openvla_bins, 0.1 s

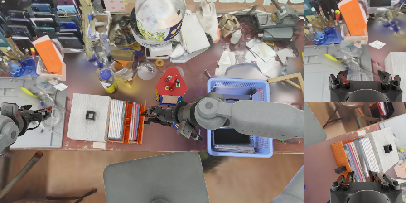R -23 58 1099, -64 9 77, -70 -49 -52, 39. L -418 21 1107, 5 -26 96, 100 8 -3, 76. Camera 1228, 0 -25 -97

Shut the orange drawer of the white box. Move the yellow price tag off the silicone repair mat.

128 130 136 128 121 134 114 119 124 132 129 125 121 217
